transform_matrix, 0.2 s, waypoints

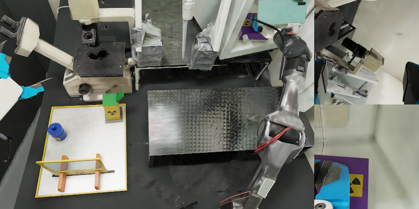R 676 -515 308, 94 -12 -33, -13 -99 1, 11. L 453 265 382, 92 -36 -16, 32 44 84, 125. Camera -3 10 856, 50 -12 -86, -14 -99 6
right matrix: 0.326 -0.126 0.937 0.676 -0.032 -0.992 -0.123 -0.515 0.945 0.010 -0.327 0.308; gripper: 0.011
left matrix: 0.227 0.318 0.920 0.453 0.823 0.443 -0.356 0.265 -0.521 0.838 -0.161 0.382; gripper: 0.125

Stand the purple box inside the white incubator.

right matrix: 0.217 -0.097 0.971 0.688 -0.009 -0.995 -0.097 -0.522 0.976 0.013 -0.217 0.352; gripper: 0.000
left matrix: 0.227 0.319 0.920 0.453 0.823 0.442 -0.356 0.265 -0.520 0.839 -0.162 0.382
